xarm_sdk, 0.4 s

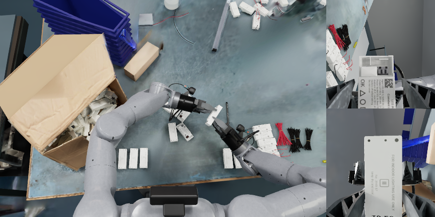R 382 -193 227, 71 69 16, 19 4 -98, 38. L 411 -193 235, -27 -96 -8, -19 -3 98, 52. Camera 50 34 1220, 36 -1 -93, 0 -100 1
right.set_servo_cartesian([381.9, -192.8, 226.8, -80.6, -6.1, -47.0])
right.set_gripper_position(407)
left.set_servo_cartesian([410.9, -193.1, 234.8, 94.8, -10.1, -16.7])
left.set_gripper_position(569)

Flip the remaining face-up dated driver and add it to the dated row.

right.set_servo_cartesian([366.6, -206.9, 223.0, -82.6, -7.4, -46.3])
right.set_gripper_position(239)
left.set_servo_cartesian([417.4, -166.8, 236.0, 95.4, -10.3, -17.0])
left.set_gripper_position(575)
